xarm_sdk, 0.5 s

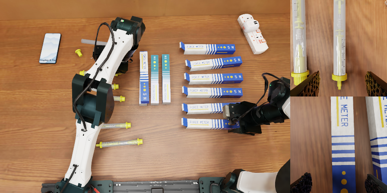R 217 -278 72, 1 45 -89, 100 -6 -2, 59. L 460 154 66, 3 44 -90, 100 -4 1, 50. Camera 68 26 801, 34 0 -94, -3 -100 -1
right.set_servo_cartesian([217.1, -277.6, 72.0, -178.6, -26.6, 86.2])
right.set_gripper_position(516)
left.set_servo_cartesian([459.9, 153.7, 66.0, 179.2, -25.9, 88.1])
left.set_gripper_position(436)

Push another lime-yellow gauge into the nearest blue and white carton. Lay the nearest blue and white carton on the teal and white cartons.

right.set_servo_cartesian([219.7, -276.8, 74.5, -180.2, -27.8, 86.9])
right.set_gripper_position(522)
left.set_servo_cartesian([457.4, 148.1, 62.5, 180.0, -25.4, 87.0])
left.set_gripper_position(439)
